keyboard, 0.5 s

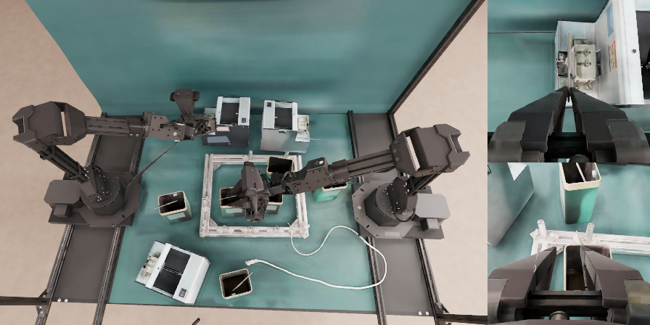R -32 809 281, -83 56 -5, -6 0 100, 24. L -144 846 576, 18 74 65, 98 -17 -7, 2. Camera 979, 1 89 45, 100 -1 0

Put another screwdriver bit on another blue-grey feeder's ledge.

L> a1 f22 w1 x2
